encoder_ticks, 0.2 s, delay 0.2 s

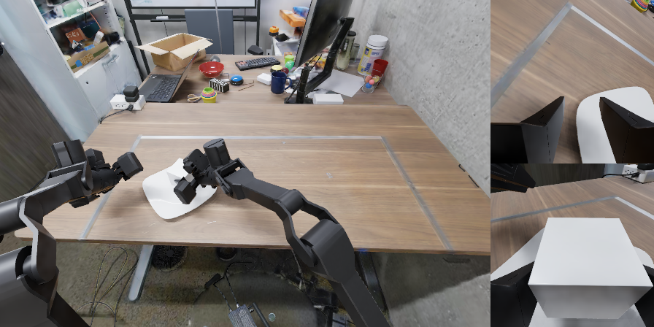R joints 39 147 116 5 -24 -11, 488 233 80, 38 83 -40, 91 -42 -1, 62. L joints 26 107 69 -6 21 -14, 470 410 102, 76 -3 -64, 32 -86 41, 33. Camera 13 23 632, 69 2 -72, 2 -100 -1
2491,3718,3365,2100,1775,1922,62,2342,3268,2837,1981,2287,1893,33

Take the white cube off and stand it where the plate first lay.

2486,3701,3358,2087,1767,1914,54,2342,3268,2836,1981,2287,1893,33
